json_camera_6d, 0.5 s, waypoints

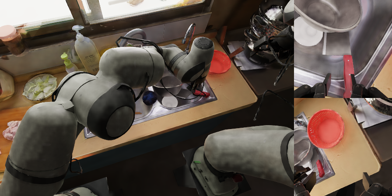R 508 -181 714, -14 30 94, 96 26 6, 88. L 272 -56 884, 20 40 90, 71 -69 15, 41. Camera 978, 0 -47 -88
{"right": {"position": [0.508, -0.181, 0.714], "rotation": [0.223, -0.918, 0.328, 0.964, 0.257, 0.063], "gripper": 0.088}, "left": {"position": [0.272, -0.056, 0.884], "rotation": [-0.677, -0.606, 0.417, 0.709, -0.689, 0.150], "gripper": 0.041}}

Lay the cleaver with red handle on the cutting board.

{"right": {"position": [0.508, -0.181, 0.714], "rotation": [0.223, -0.918, 0.328, 0.964, 0.257, 0.063], "gripper": 0.088}, "left": {"position": [0.287, -0.060, 0.890], "rotation": [-0.652, -0.625, 0.429, 0.730, -0.670, 0.134], "gripper": 0.041}}
